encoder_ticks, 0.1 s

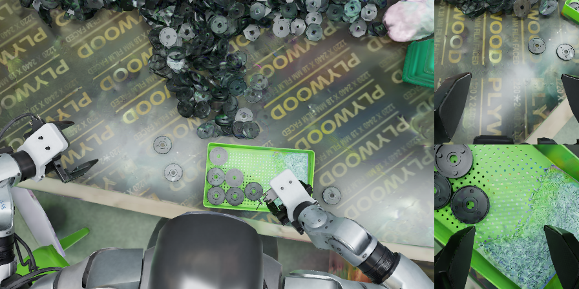R joints -4 -72 23 -51 69 51 -17, 146 -135 60, 35 32 -88, 66 -75 -1, 58. L joints 33 70 52 -18 -40 30 -68, 192 273 174, 46 -54 -71, -76 -65 0, 81. Camera 147 18 878, 10 0 -99, 11 -99 2
2001,1232,2307,1470,2831,2628,1852,58,2428,2842,2645,1838,1599,2385,1270,81

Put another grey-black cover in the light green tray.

2084,1175,2254,1494,2780,2543,1924,59,2434,2839,2668,1845,1595,2402,1267,82
